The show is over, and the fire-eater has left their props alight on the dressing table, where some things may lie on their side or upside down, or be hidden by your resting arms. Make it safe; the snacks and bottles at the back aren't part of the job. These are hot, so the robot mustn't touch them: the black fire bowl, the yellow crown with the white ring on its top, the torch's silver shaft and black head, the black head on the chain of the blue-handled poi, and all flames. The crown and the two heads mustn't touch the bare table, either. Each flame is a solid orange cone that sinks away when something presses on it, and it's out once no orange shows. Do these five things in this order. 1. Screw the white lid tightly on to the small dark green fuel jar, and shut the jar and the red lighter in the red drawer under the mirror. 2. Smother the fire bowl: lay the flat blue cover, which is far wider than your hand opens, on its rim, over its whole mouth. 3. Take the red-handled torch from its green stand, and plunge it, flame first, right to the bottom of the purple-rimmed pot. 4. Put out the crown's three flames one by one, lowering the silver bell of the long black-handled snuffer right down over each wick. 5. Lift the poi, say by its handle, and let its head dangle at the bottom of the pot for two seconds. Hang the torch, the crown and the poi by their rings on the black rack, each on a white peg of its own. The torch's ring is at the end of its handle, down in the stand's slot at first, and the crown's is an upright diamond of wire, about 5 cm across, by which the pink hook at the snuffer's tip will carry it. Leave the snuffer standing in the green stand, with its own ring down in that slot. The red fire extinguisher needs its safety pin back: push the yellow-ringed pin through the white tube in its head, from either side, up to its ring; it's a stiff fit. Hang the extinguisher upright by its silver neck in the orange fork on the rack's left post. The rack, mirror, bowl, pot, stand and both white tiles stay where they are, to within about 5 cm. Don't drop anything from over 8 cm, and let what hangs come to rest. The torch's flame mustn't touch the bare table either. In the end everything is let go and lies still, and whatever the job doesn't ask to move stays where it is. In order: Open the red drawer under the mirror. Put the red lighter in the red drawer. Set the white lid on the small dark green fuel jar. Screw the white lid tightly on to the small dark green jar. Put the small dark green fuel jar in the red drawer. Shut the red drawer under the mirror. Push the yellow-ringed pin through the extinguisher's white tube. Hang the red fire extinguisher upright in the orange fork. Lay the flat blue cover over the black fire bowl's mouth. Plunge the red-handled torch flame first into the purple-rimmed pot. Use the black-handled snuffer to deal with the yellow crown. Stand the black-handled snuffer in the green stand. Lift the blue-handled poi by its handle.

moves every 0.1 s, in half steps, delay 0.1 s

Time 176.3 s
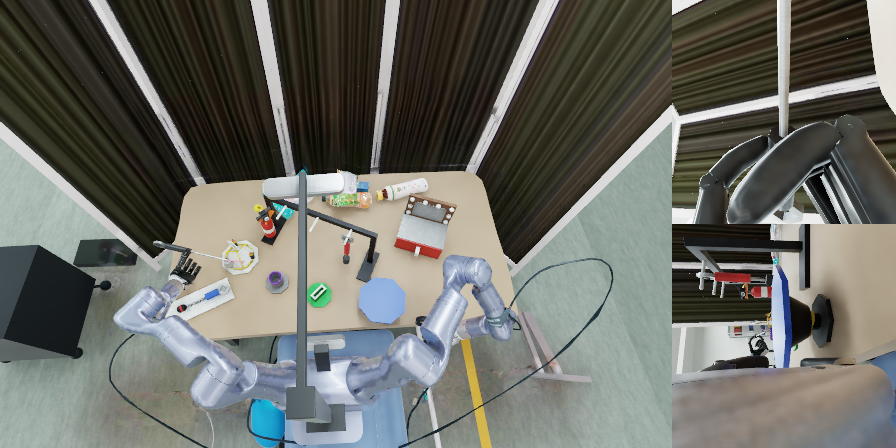C561 R563811326418516555513599492027e579712332 L360803388491473596469592523020e382715312

L498514500
L498514500
L498514500
L496514500
L498508500
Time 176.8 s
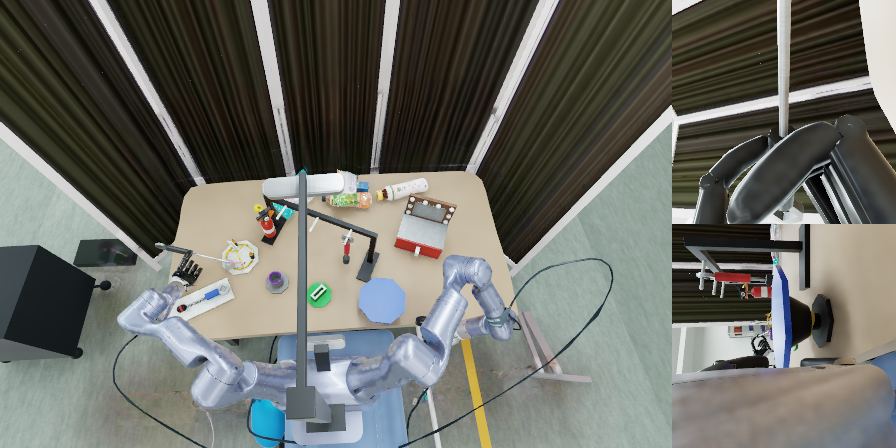C561 R563811326418516555513599492027e579712332 L360807389491473596469592523020e382718312

hold
hold
hold
L498464498
L498426498
L466424503502492506490
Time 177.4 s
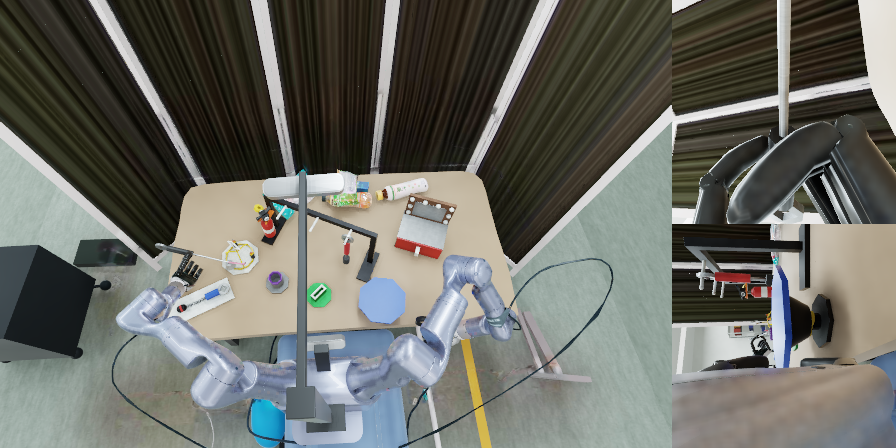C561 R563811326418516555513599492027e579712332 L361804388491474596470593522020e382716312

L440450499501482510490
L440474493499482508490
L438482495500478506490
L430486499499472510490
L446490498502478506490
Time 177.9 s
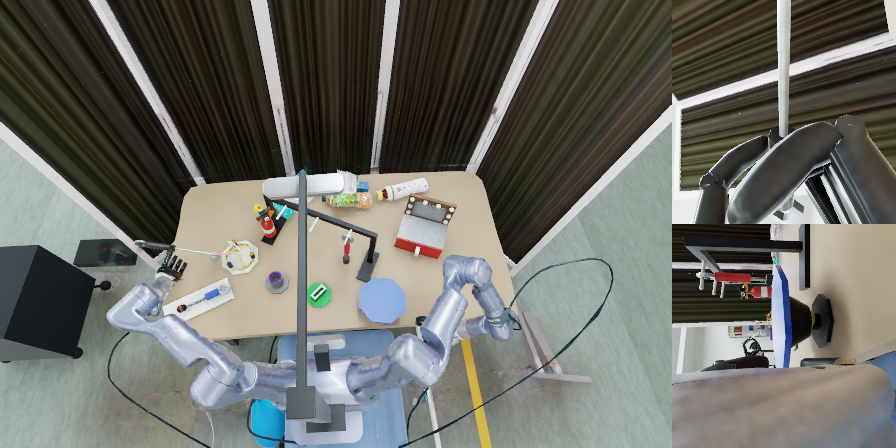C561 R563811326418516555513599492027e579712332 L347794387478473594460590517020e383707313

L470490500502476500490
L480490498498468498490
L502484502501464492490
L524484504501466490490
L552492504501470492490
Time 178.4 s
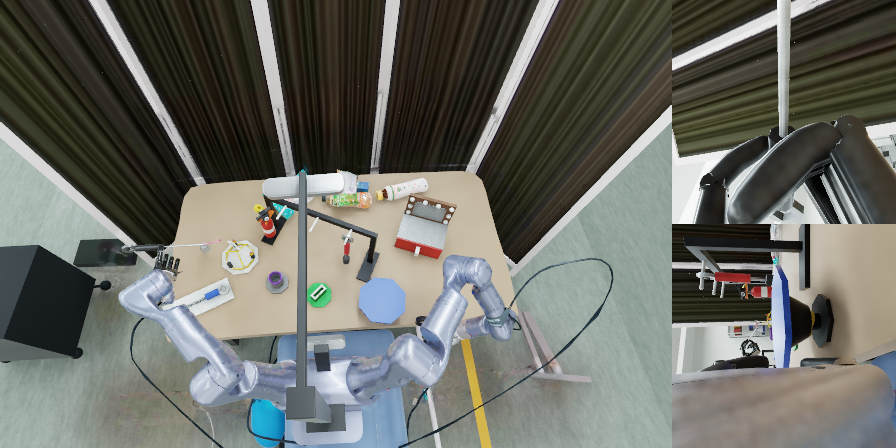C561 R563811326418516555513599492027e579712332 L342791387453473584458591506020e392703320

L568496505500474496490
L562500505500482498490
L560500507502486500490
L564502505502484500490
L572506506500486500490
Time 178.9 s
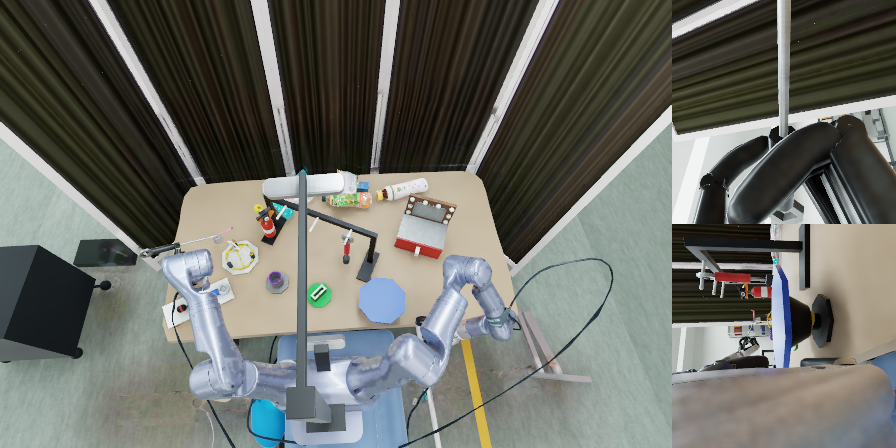C561 R563811326418516555513599492027e579712332 L357790388436474572461592499020e415701333

L554528506500490500490e567526515
L534544503e535542511
L516534499502494500490
L506528500
L500528504e494528502
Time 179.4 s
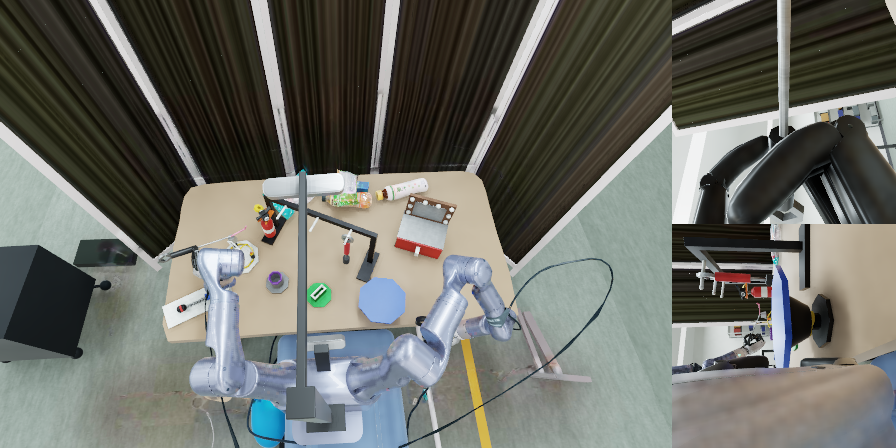C561 R563811326418516555513599492027e579712332 L367798389431474567462592496020e430708337

L496528500e488524501
L496520500
L498514502
L498514502
L498514502
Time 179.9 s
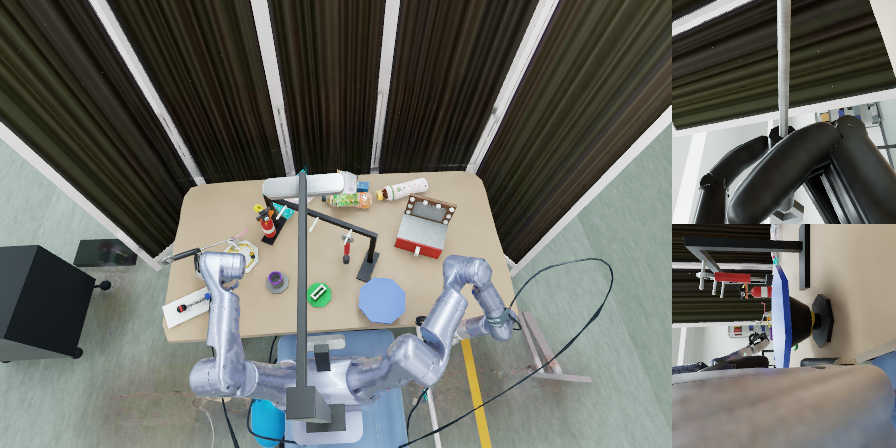C561 R563811326418516555513599492027e579712332 L367804389431474567461592496020e429714337

L498512500
L498512500
L498512500
L498506502
hold
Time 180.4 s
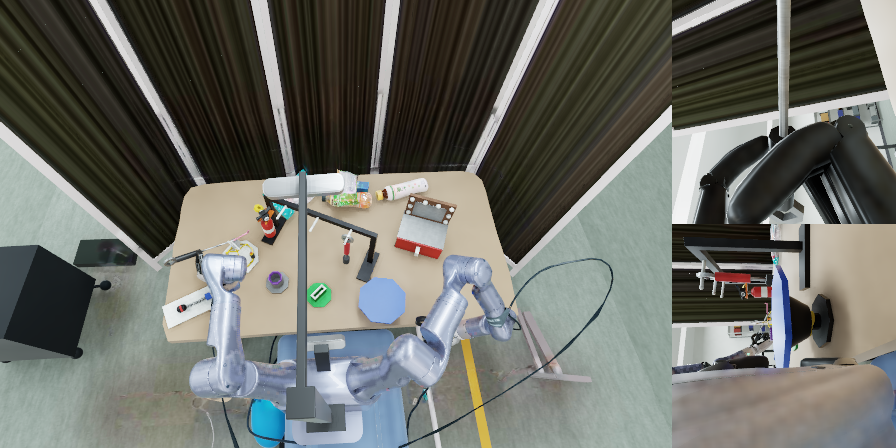C561 R563811326418516555513599492028e579712332 L367807389431473567461592497020e429716337

hold
hold
L500458500
L500418498
L520396498504488502490
L541400491506474504490
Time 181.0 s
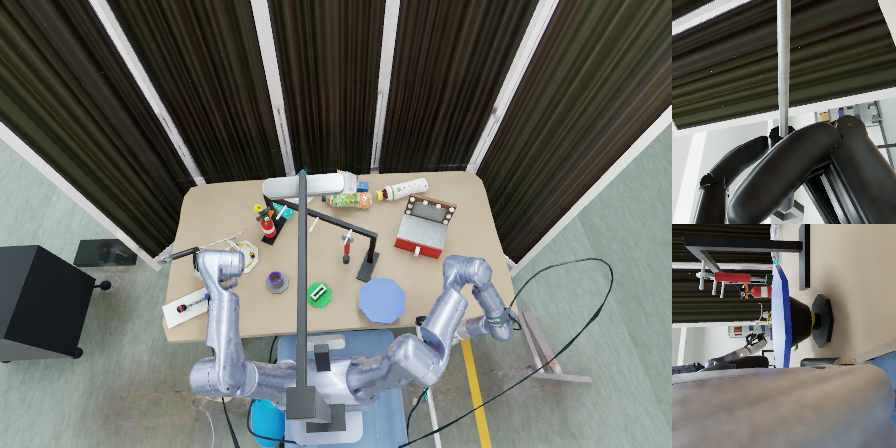C561 R563811326418516555513599492028e579712332 L368797388429473566461592495020e433710336

L558432476502468504490
L543464485502480502490
L555470486504482500490e655610416
L555478468502474500490e629612408
L573496464496480504490e587580418
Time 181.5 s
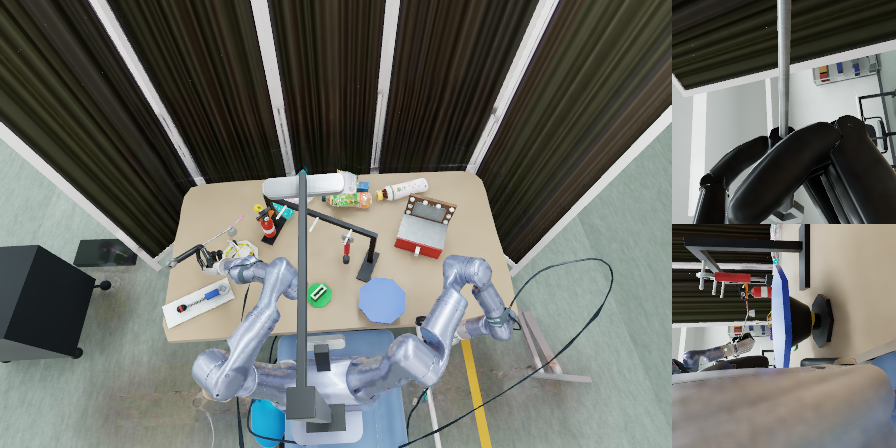C561 R563811326418516555513599492028e579712332 L379784382415471543463592489020e470716325

L561504459494482504490
L551516458494486502490
L547524458494488498490
L544530453494486498490e518500475
L528520472496490500490e509486493
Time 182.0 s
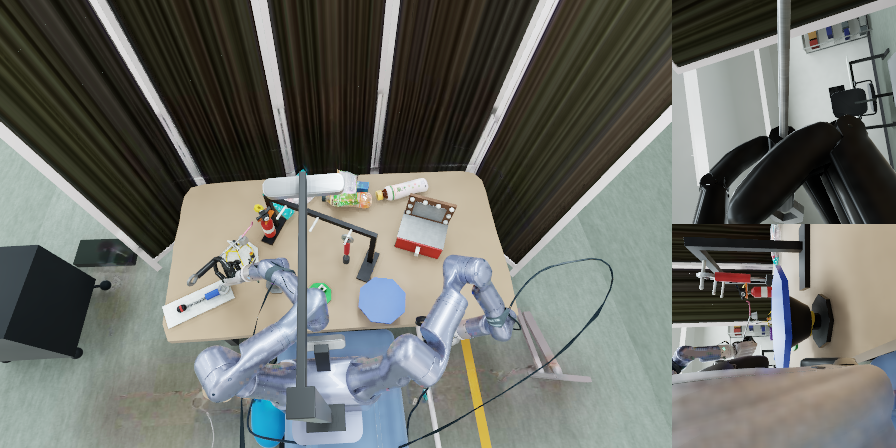C561 R563811326418516555513599492028e579712332 L393788370408473529467592481020e483728310

L523534484496496498490
L521546482498494498490
L518544479
L507538490e493504508
L500536498e489498517
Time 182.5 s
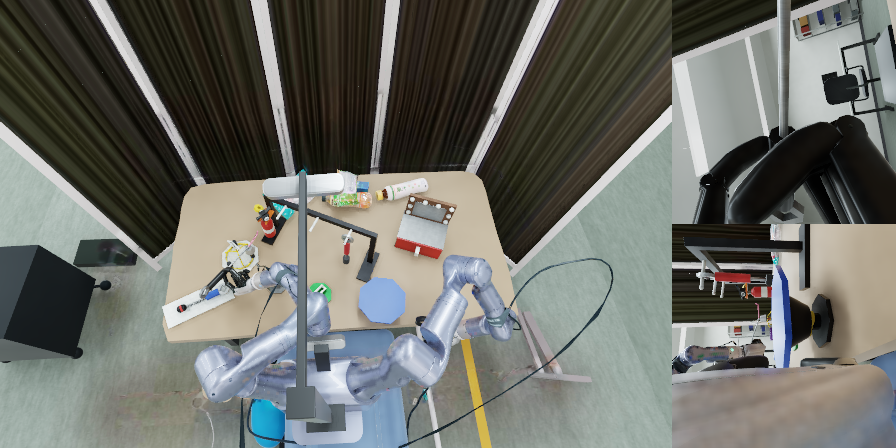C561 R563811326418516555513599492028e579712332 L398797365406474524469592477020e484731308

L502534502
L502522502
L500518500
L498516500e491494515
L498514500e491490517
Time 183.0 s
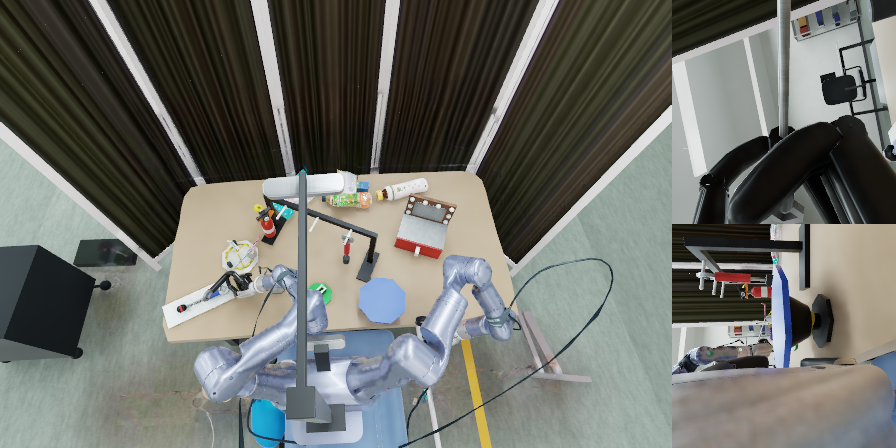C561 R563811326418516555513599492028e579712332 L398804365406474524469592477020e482733311

L502514502
L502514504
L500514500
L498508500e493492512
Le493488512
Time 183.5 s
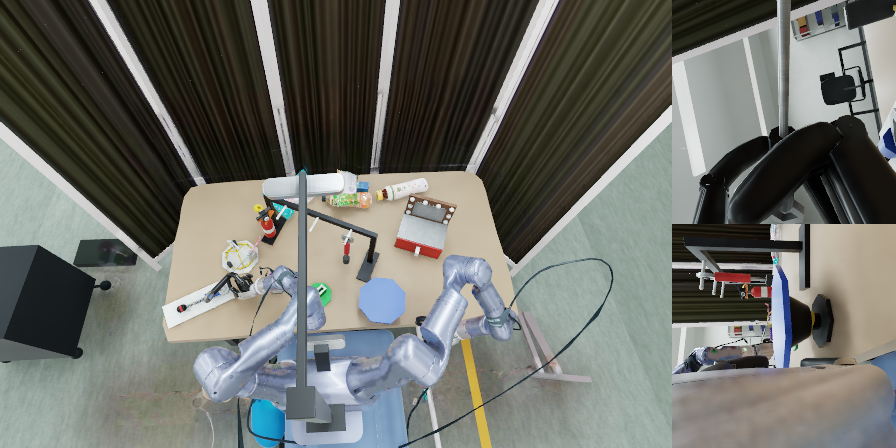C561 R563811326418516555513599492028e579712332 L398807365406474524469592478020e480733313

hold
hold
hold
L502464498
L502426498
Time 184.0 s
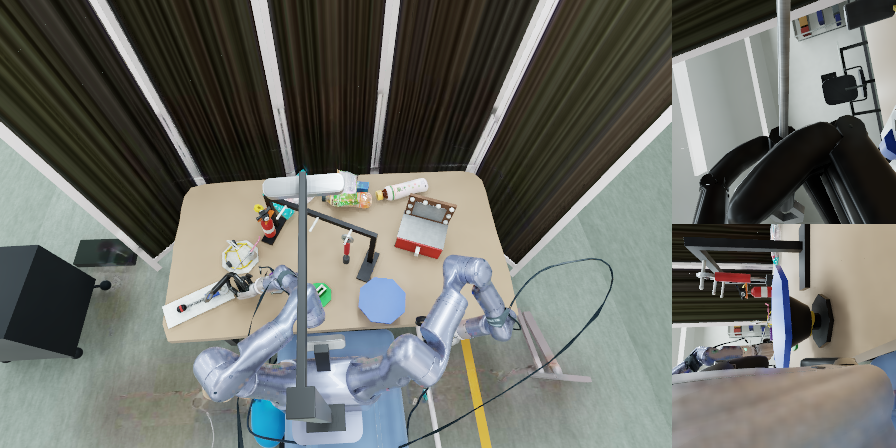C561 R563811326418516555513599492028e579712332 L398807365407474525469592477020e479729314

L488430475499500490490
L474460452495502482490e484386525
L471476440493498481490
L470486446493502481490
L462494445495502482490
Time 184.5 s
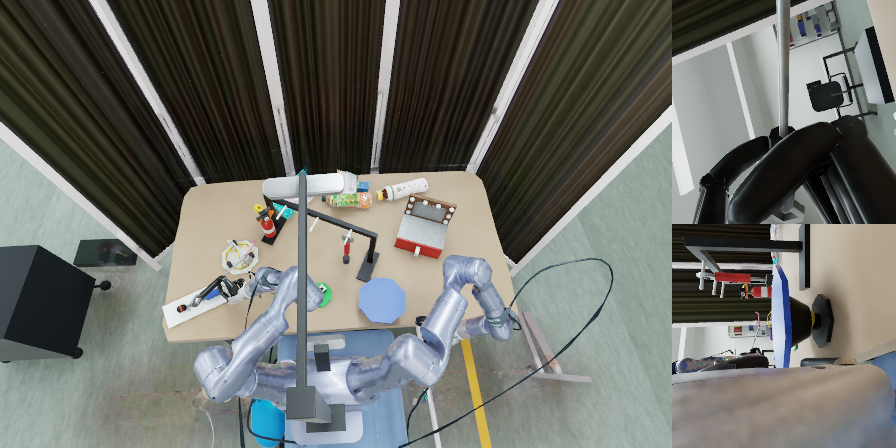C561 R563811326418516555513599492028e579712332 L394796356405486529478593472020e476708319

L457498438493502481490
L447498454497504486490
L436498469503504492490
L434498477502504496490
L440500493504504502490
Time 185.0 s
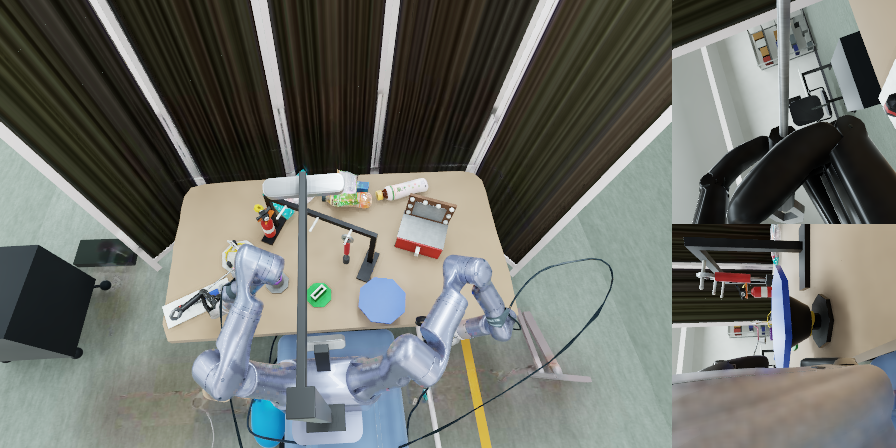C561 R563811326418516555513599492028e579712332 L381796345406499535487594469020e455694329

L449498512508502507490
L456498521509502509490
L465498515507502509490
L473500510504504506490
L481498509
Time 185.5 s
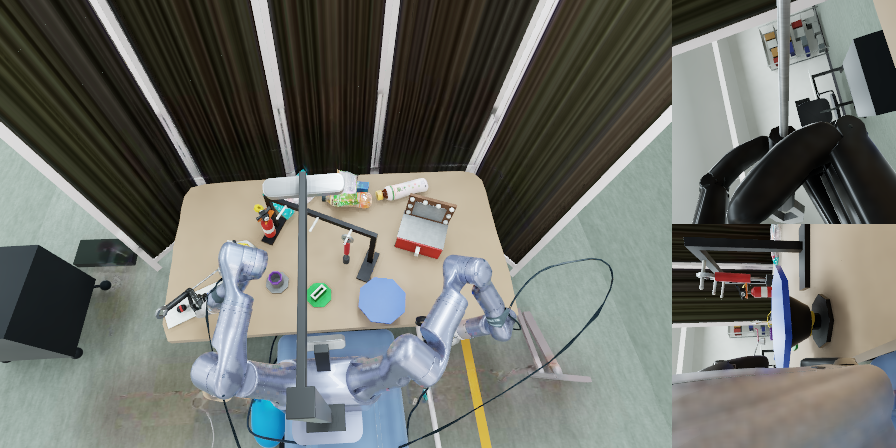C561 R563811326418516555513599492028e579712332 L370796347407492537482595474020e446698333

L487498511502500504490
L493498513
L497498514504500502490
L495496514504500504490
L495496516
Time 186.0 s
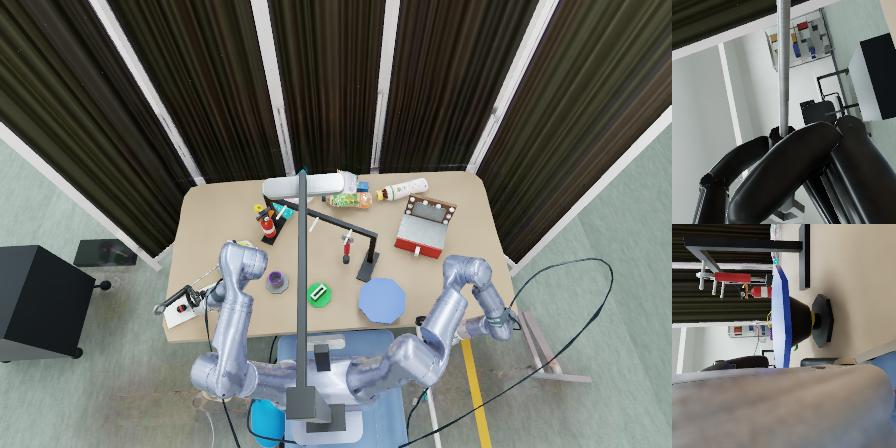C561 R563811326418516555513599492028e579712332 L368796350408490538479595476020e445700334

L497498514502502502490
L497498508
L498498502
hold
hold
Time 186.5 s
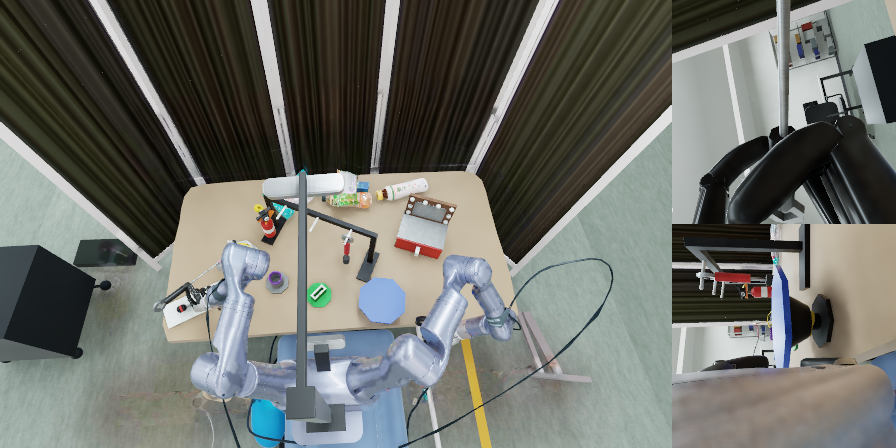C561 R563811326418516555513599492028e579712332 L368796352408488538478595477020e445700334

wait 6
Le476488502
Le448476502
L496498496504492498490e432472501
L494498496506492498490e430476499
L496498496506492498490e428480494
L498498498e429484490
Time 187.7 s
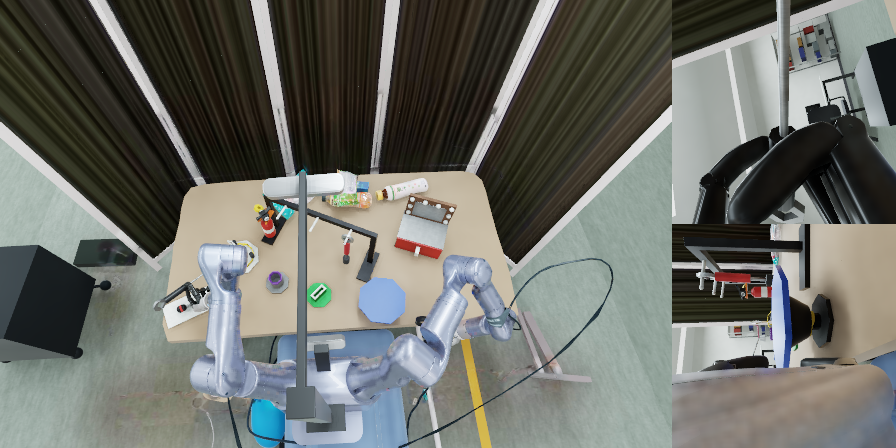C561 R563811326418516555513599492028e579712332 L368796353409488540477594477020e434696334

L496498498
L496498500
hold
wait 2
L507496515500502500490
L514496527
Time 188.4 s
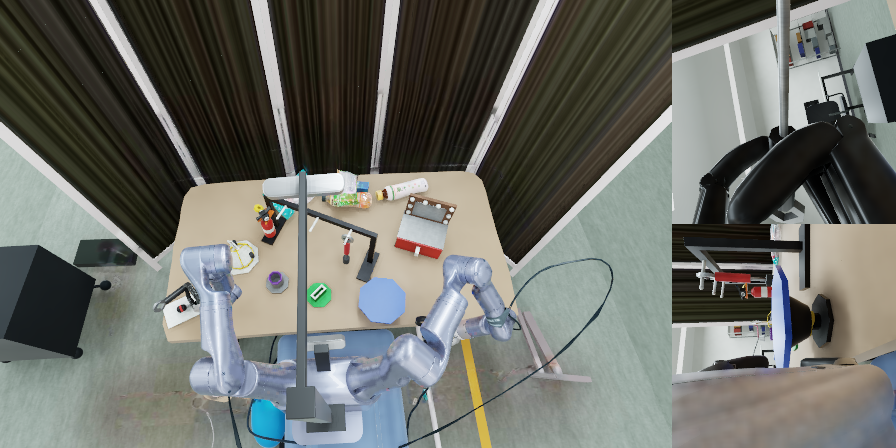C561 R563811326418516555513599492028e579712332 L368796352408488538478595477020e426694333

L520496532
L522498528
L515490517
L507482509
L502476502
